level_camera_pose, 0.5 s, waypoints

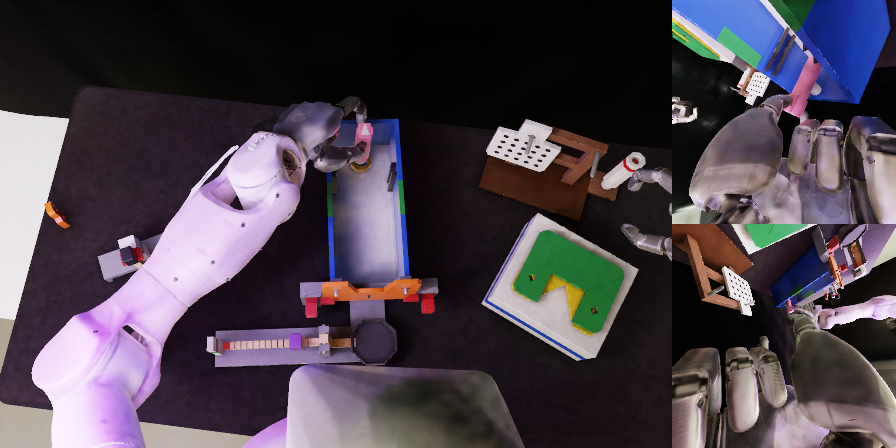R 402 766 252, -52 79 33, -20 26 -95, 45, tips -59 -67 199, -55 -119 199, -28 -77 100, -9 -79 93, 9 -87 83. L 40 893 421, 60 78 17, -10 -13 99, 26, tips -48 79 196, -49 115 197, -23 75 103, -3 77 97, 16 85 87. Camera 1045, 0 96 29, 100 0 0
R601692313448579533480526405045t500500500i500500500m500500500r500500500l500500500 L510723355560578517490487599026t500500500i500500500m500500500r500500500l500500500

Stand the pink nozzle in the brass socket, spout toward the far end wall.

R601692313448579533480526405046 L510724356561577516490487599012t500499500
